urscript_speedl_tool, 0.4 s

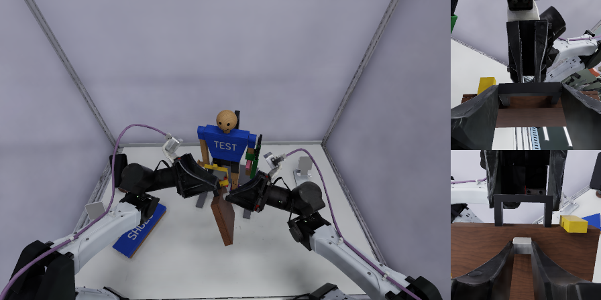R 15 505 314, -95 -20 24, 7 61 79, 20. L -39 478 340, 97 -21 9, -7 -61 -79, 64. Camera 836, 0 72 69, 100 0 0

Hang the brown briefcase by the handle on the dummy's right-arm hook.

speedl(in_tool([0.002, -0.006, 0.000, 0.01, 0.01, -0.01]), a=5) # right
rq_move(142) # right
speedl(in_tool([-0.002, 0.002, 0.000, 0.00, 0.00, 0.00]), a=5) # left
rq_move(191) # left
